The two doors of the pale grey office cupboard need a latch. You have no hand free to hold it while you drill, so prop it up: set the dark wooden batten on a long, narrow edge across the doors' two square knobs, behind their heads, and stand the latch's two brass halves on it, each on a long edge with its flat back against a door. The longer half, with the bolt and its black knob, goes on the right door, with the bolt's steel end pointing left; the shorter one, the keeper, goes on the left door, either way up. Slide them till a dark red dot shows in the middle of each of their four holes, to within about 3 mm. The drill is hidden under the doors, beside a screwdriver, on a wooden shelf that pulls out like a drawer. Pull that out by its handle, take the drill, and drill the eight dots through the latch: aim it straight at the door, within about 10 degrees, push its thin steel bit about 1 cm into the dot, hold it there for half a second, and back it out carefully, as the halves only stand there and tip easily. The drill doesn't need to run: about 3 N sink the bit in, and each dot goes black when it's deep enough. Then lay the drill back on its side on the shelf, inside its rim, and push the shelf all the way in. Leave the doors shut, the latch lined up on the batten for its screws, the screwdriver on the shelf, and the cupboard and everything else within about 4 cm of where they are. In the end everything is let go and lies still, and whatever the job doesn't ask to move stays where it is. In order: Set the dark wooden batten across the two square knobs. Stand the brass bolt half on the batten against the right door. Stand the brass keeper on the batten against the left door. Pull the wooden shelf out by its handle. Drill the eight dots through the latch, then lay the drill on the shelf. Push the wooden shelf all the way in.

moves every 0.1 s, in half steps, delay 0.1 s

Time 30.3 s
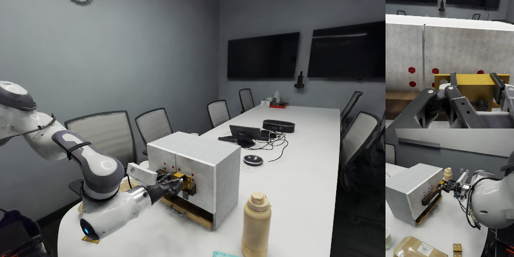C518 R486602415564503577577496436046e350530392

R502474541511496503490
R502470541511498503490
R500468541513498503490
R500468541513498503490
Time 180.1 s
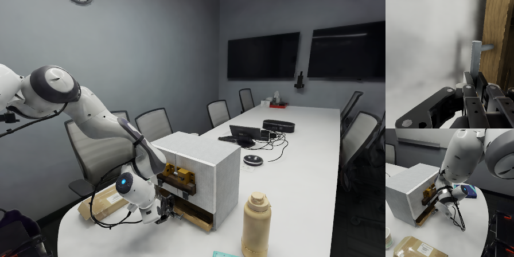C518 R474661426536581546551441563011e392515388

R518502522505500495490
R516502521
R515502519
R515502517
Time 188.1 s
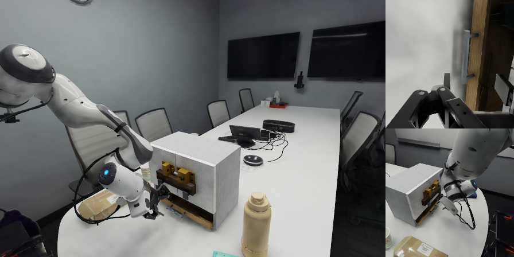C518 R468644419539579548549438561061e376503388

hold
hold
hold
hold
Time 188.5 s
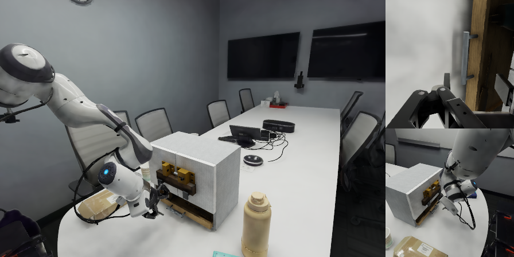C518 R468644419539579548549438561061e375503387

hold
hold
hold
hold
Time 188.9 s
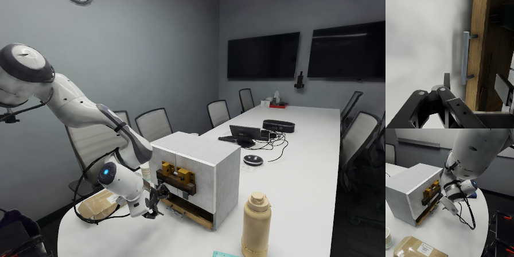C518 R468644419539579548549438561061e375503387

hold
hold
hold
hold
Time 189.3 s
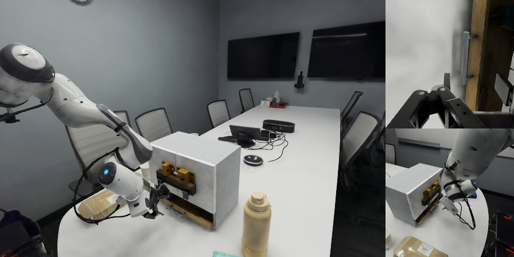C518 R468644419539579548549438561061e375503387

done
